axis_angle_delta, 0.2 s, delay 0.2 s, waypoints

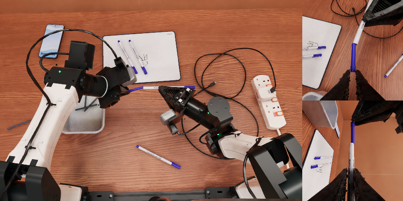R 316 -18 175, 59 80 -6, 7 2 100, 8. L 313 94 185, 18 -63 -76, -96 -29 1, 7. Camera 7 24 905, 35 -1 -93, -3 -100 0

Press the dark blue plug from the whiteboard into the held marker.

right position: 0.0 0.1 0.0; rotation: 0.71 0.71 0.03 0.7; gripper: 0.2
left position: -0.4 -0.5 -0.2; rotation: -0.39 0.91 0.13 0.6; gripper: 0.0
